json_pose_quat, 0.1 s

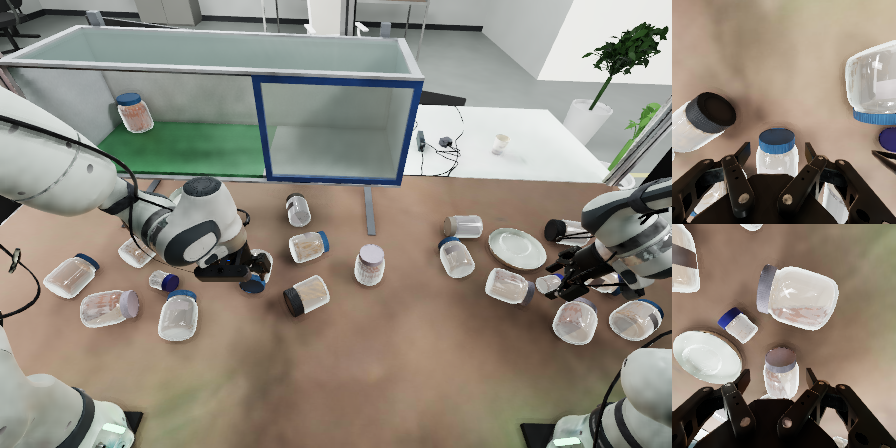R 367 -561 112, 16 29 -94, -91 41 -3, 88. L 370 267 89, 10 -6 -99, 0 100 -6, 87. Camera -144 34 822, 71 -1 -71, 2 -100 3
{"right": {"position": [0.367, -0.561, 0.112], "rotation": [0.150, -0.539, 0.825, 0.077], "gripper": 0.088}, "left": {"position": [0.370, 0.267, 0.089], "rotation": [0.049, -0.001, 0.998, -0.028], "gripper": 0.087}}

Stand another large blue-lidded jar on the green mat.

{"left": {"position": [0.376, 0.261, 0.057], "rotation": [0.052, -0.003, 0.998, -0.036]}}
